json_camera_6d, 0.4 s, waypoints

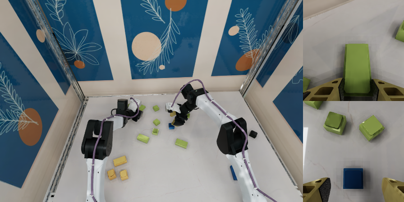R 122 108 906, -56 58 59, -4 -73 68, 56. L -86 67 1027, 46 -14 88, 84 38 -38, 31. Camera 814, -3 -68 -74
{"right": {"position": [0.122, 0.108, 0.906], "rotation": [-0.829, -0.358, -0.429, -0.039, -0.729, 0.684], "gripper": 0.056}, "left": {"position": [-0.086, 0.067, 1.027], "rotation": [0.280, -0.915, -0.291, 0.841, 0.380, -0.384], "gripper": 0.031}}

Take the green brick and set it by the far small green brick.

{"right": {"position": [0.118, 0.118, 0.925], "rotation": [-0.820, -0.348, -0.455, -0.040, -0.757, 0.652], "gripper": 0.055}, "left": {"position": [-0.085, 0.068, 1.026], "rotation": [0.280, -0.915, -0.290, 0.841, 0.379, -0.385], "gripper": 0.056}}
